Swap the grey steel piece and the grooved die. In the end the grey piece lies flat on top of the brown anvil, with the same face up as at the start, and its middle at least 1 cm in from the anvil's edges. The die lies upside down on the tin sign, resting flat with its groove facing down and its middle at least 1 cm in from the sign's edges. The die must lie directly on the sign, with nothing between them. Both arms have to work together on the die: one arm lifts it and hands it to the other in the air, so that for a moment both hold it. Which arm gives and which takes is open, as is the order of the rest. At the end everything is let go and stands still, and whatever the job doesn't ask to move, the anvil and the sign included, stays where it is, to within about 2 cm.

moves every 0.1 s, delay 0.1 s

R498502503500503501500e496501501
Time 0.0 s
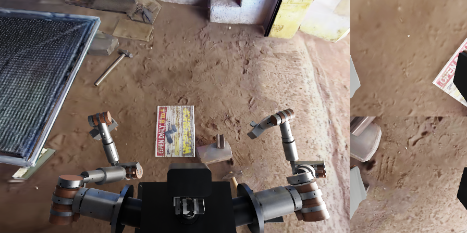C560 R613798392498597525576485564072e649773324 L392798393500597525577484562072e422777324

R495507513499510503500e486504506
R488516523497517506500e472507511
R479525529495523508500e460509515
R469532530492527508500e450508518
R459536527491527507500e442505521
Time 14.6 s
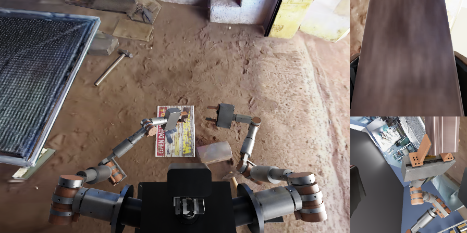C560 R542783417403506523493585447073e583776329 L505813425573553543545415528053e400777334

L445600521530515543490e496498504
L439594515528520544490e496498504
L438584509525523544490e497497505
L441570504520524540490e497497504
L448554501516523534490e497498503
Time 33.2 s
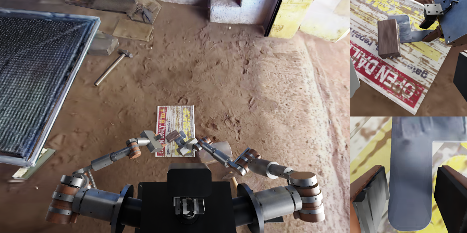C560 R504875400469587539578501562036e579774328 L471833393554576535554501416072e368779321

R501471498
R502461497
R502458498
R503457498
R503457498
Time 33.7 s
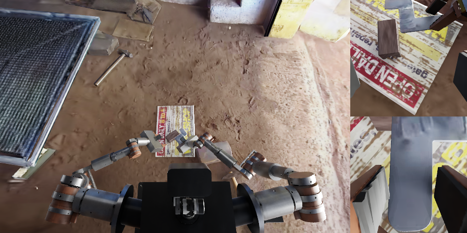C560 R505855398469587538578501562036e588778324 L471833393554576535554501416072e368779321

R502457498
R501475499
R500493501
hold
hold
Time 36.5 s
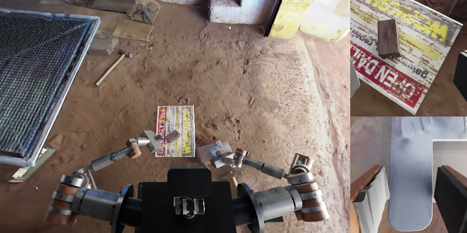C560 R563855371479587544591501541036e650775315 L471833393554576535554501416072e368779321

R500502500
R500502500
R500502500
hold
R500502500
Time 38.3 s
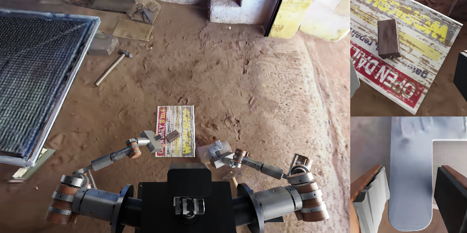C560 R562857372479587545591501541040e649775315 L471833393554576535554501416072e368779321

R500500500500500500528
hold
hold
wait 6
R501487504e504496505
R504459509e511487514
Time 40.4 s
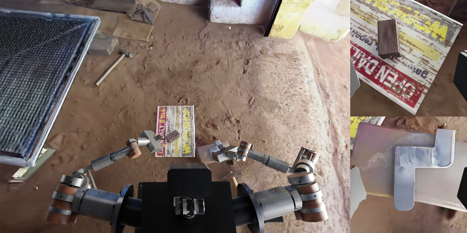C560 R564837375479587545591501541072e654769322 L471833393554576535554501416072e368779321

hold
hold
hold
hold
hold
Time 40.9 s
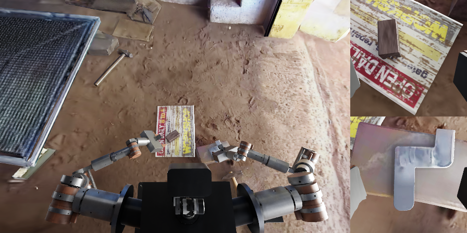C560 R564837375479587545591501541072e654769322 L471833393554576535554501416072e368779321

hold
hold
hold
hold
hold
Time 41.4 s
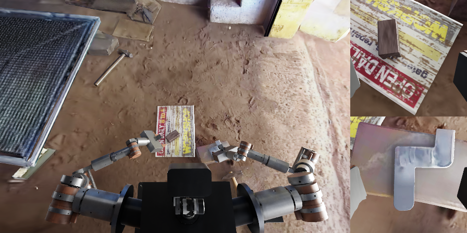C560 R564837375479587545591501541072e654769322 L471833393554576535554501416072e368779321

done
